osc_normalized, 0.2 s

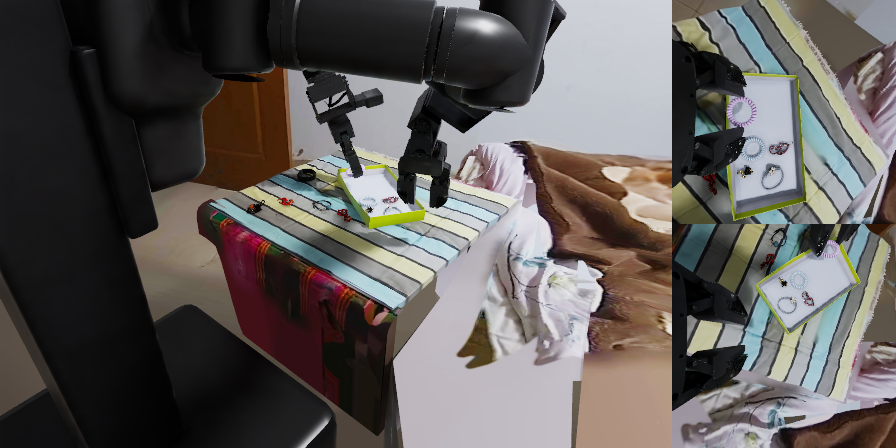R 440 -257 117, 32 12 -94, 34 -94 0, 34. L 553 20 69, 30 -15 -94, -61 -79 -7, 51. Camera -368 -674 622, 65 54 -54, 64 -77 0

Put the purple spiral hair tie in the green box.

[0.000, 0.000, 0.000, 0.000, 0.000, 0.000, 0.15, 0.052, -0.004, -0.084, -0.008, -0.012, -0.028, 0.76]
